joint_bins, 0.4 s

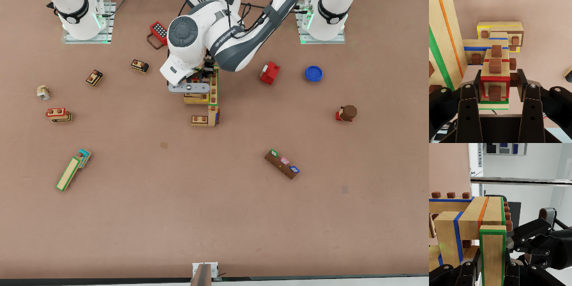R joints 75 47 14 -99 -87 73 55, 309 11 176, 96 -28 2, -1 2 100, 31. L joints -39 34 -18 -85 -2 109 -53, 353 -35 180, -26 1 -97, -3 -100 0, 43. Camera 885 16 1050, -32 2 -95, 1 100 2

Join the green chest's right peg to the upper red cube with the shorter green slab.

128 128 127 129 128 129 127 1 128 128 128 128 128 128 128 8
